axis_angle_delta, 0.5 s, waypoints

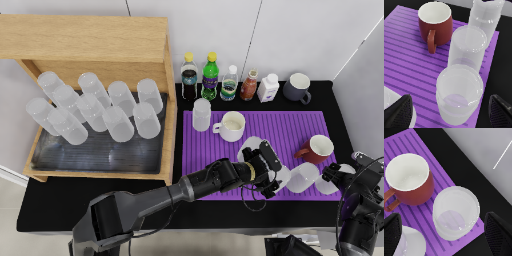R 198 -441 189, 58 -40 -71, -57 -82 0, 76. L 214 -230 183, 25 -71 -65, -94 -34 1, 70. Camera -1 -5 865, 46 0 -89, -1 -100 -1

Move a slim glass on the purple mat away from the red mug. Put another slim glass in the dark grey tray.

right position: -0.1 -1.6 -1.5; rotation: 0.27 0.24 -0.93 3.7; gripper: 7.6
left position: -0.5 -1.8 -0.8; rotation: -0.35 -0.42 -0.84 1.2; gripper: 7.0
